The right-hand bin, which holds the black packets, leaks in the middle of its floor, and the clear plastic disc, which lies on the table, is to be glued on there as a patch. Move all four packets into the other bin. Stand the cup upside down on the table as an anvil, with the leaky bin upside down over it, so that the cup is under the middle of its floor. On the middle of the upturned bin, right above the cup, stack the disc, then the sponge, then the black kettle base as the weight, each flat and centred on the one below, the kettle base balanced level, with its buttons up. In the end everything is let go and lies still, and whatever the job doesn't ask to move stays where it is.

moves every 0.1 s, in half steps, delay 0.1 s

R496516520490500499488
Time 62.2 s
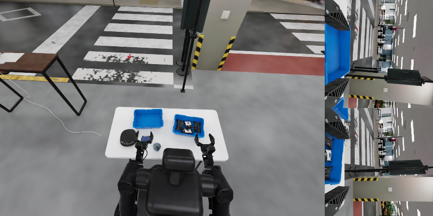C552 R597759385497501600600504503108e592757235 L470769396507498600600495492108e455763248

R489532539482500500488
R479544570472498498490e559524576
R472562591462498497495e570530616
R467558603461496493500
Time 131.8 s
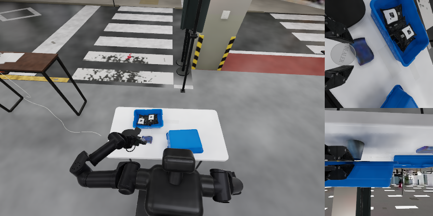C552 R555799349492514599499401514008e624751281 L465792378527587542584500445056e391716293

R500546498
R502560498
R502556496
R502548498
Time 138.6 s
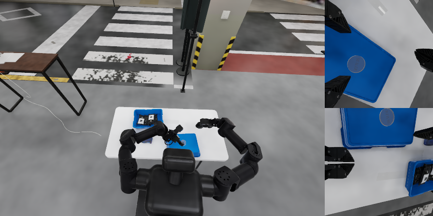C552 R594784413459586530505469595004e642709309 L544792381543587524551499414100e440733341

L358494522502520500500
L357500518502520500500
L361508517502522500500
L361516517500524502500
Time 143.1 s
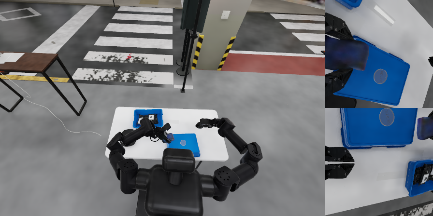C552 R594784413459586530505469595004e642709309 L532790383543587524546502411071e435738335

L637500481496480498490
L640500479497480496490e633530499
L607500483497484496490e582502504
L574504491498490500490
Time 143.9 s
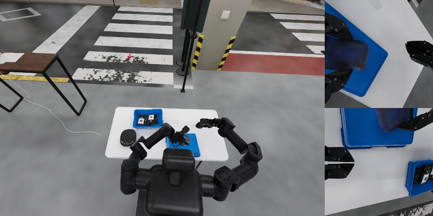C552 R594784413459586530505469595004e642709309 L563791378540587530560500420071e466748335

L499496504
L501494504
L502494502
hold
hold
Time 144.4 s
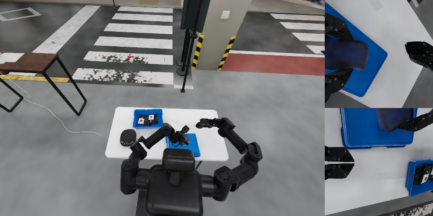C552 R594784413459586530505469595004e642709309 L563791379540587530560500420070e466748335

hold
L500508500
L498518500
L496538498
L497550496e468490510
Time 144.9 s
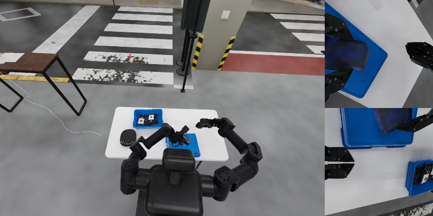C552 R594784413459586530505469595004e642709309 L563794379540586530560500420070e464747335

L497546494e468484516
L492540499
L496526498
L496518498
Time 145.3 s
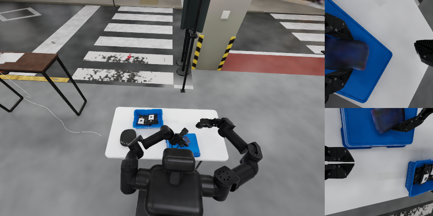C552 R594784413459586530505469595004e642709309 L563801379540587530560500420070e460746337

L498510500500500502522e493490509
L496506499500500502522e493490509
L494504503502500502519
L496504499500500500509
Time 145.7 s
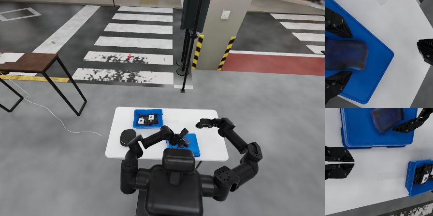C552 R594784413459586530505469595004e642709309 L563802379540587530560500420089e459745337

hold
hold
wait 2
L500484500
L500466500
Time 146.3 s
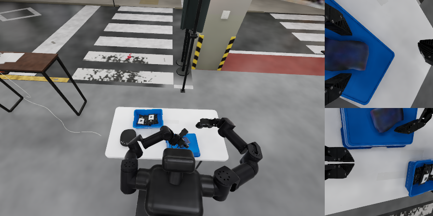C552 R594784413459586530505469595004e642709309 L562802378540587529560500420091e459745338

L491440505502500500462
L481428506502502500462e482464528
L442446513500506502469e444456529
L400474522501508506486
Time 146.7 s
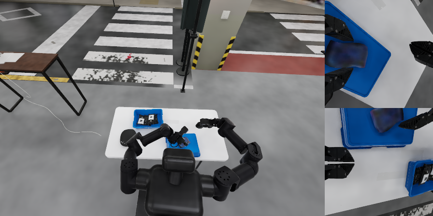C552 R594784413459586530505469595004e642709309 L557790378540587528558499418057e453740340

L372494520501510508500
L367500515501512508500
L359502518501512508500e385444487
L361502515501512508500e385432481
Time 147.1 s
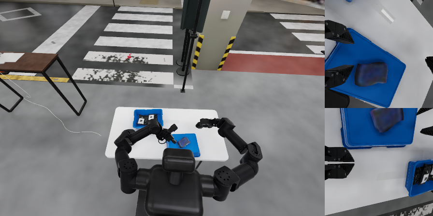C552 R594784413459586530505469595004e642709309 L529791381537590523550501414055e433732339

L357504518503512510500
L361504513499514510500
L359504512499512510500
L359504512501512510500
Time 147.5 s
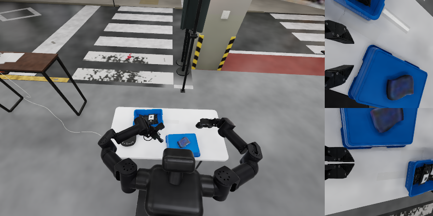C552 R594784413459586530505469595004e642709309 L499792385533592520542505409055e412719331

L360508510499512510500
L360508510499512508500
L358510510499512510500
L355514512497510510500
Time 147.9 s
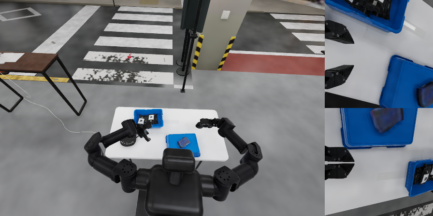C552 R594784413459586530505469595004e642709309 L470794387529594516532507405055e399710319

L359516514497510508500
L353518516499510510500
L355520514499508510500
L355520514497508508500
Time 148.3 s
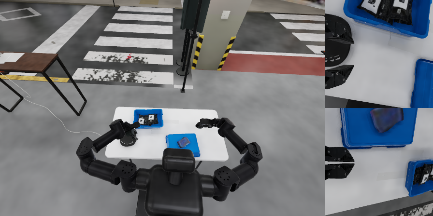C552 R594784413459586530505469595004e642709309 L441797390524596513522507403055e394706311

L353522514497508508500
L349526515499508510500
L351526515499508510500
L355526514499508508500
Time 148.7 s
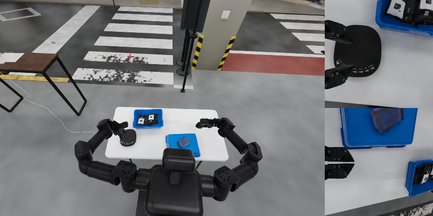C552 R594784413459586530505469595004e642709309 L412801393520598510513507401055e394707310

L386520512499504506500e517530524
L410514507497502506500e517530524
L461506507
L485502504
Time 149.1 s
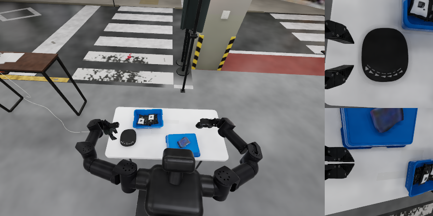C552 R594784413459586530505469595004e642709309 L394804394516598508509506401055e397711314

hold
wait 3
L502514502500500500507
L503530504500500500507
L508552503500500500506
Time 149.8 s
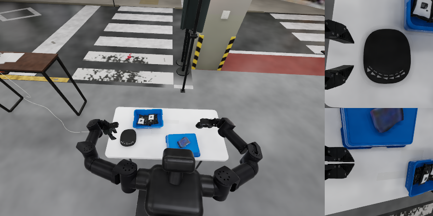C552 R594784413459586530505469595004e642709309 L395807395517598508509507401059e398713316

L508568501
L508568497
L506562497
R477502487498502498500 L508542497
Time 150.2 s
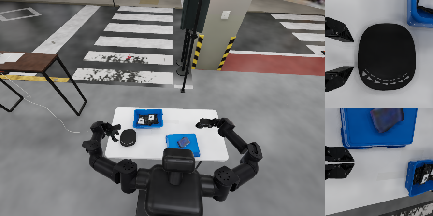C552 R594784413459586530505469595004e642709309 L397820396517598509509507401061e402718320

R453506476 L512526498
R411508454497498496500 L524512501
R391514440495500493500 L538506501500502500500
R375512436495498495500 L555500499500506500500
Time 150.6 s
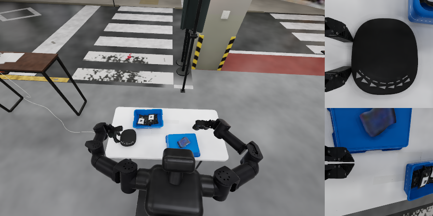C552 R580786406463588530507471595004e641710310 L402823396516598508509507401061e403720320

R373512438495498495500 L569500497500506500500
R372514445495498493500 L579500498500508498500
R367516451495498495500e443546551 L579498498500508498500
R366518463495498495500e424552559 L577500496500506500500
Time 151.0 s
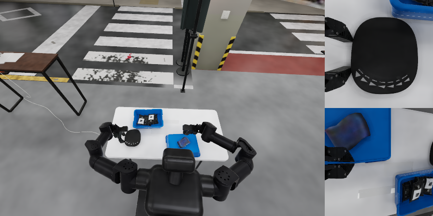C552 R556789395468591526506474596004e633715318 L415823395516598508506507400061e402719319

R363522469495500495500 L581500496500508498500
R362522476497500496500 L581500494500508498500
R364526479495498495500 L581498496502506500500e504514499
R389542484495498495500 L585498495500508498500e508518501
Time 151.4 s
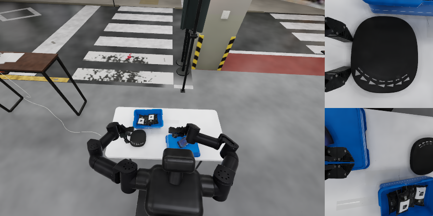C552 R529794390472593523506478597004e615724329 L429823395515599507502507400061e402719319

R410550491497500496500 L590498493501508496500
R446568493 L583500494500508498500
R463576493 L586500493500508498500
R480582496 L586498493500508500500
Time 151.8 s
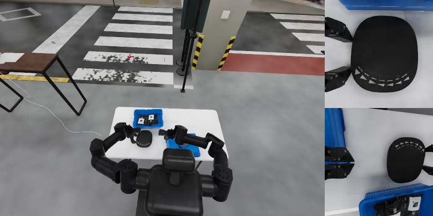C552 R516806390473594522506478597004e601729333 L445823394517598507497507400062e404722320

R500500500 L500500500500500500500
R500500500 L500500500500500500500
R494500515 L469504504499492508500
R497516496 L510500499
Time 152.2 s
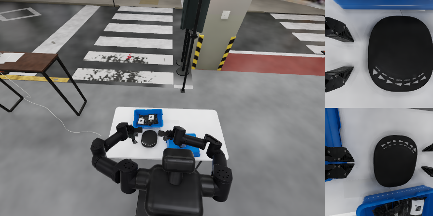C552 R515810390473594522506479598004e598731333 L445824394515599506498507400062e405722321

R498502498
hold
hold
R488508502 L504500501
R475514507 L506500501
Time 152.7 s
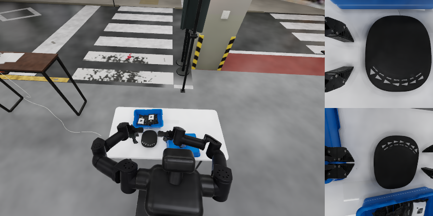C552 R514810390473594522506479598004e596732333 L446824394515599506498507400062e405723321

R460524511 L514500504500502498500
R452530514500498500500 L520500504
R469520508 L514500504
R479520505 L514500504500502498500
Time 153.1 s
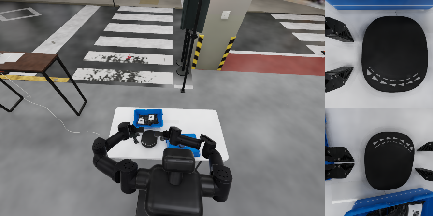C552 R506815392473594521505479598004e589733333 L449824394516599506497507400062e406723322

R479524507 L518500504
R482518500 L514500502
R488518498 L514500502500502498500
R492522503 L518500504
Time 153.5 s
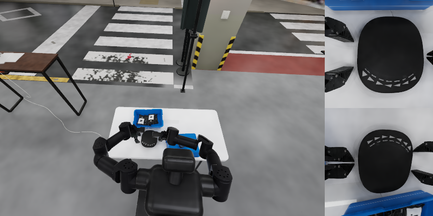C552 R503818394473594522505479598004e585734333 L451824395517598506496507400062e407724323

R492518499 L514500504500502498500
R496512499 L508500503
R494510501 L506500503
R494508499 L508500501
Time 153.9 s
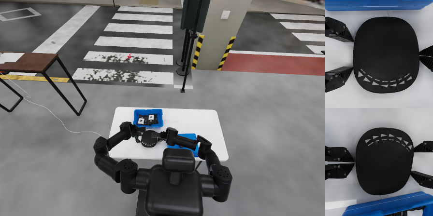C552 R501821394473594521505479598004e582735333 L454824395518598506495507400062e408724324

R492504499 L508500501
R488502500 L512500500
R486500500 L516500500
R486500500 L518500498
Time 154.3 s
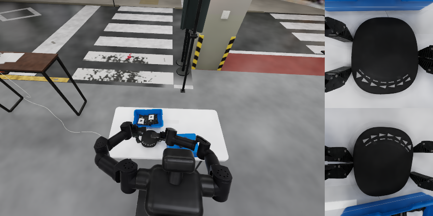C552 R500821393473594521505479598004e581735333 L454824396517598506496507400062e408724324

R500500500 L500500500500500500500
R500500500500500500500 L500500500
R510500499
R508500501
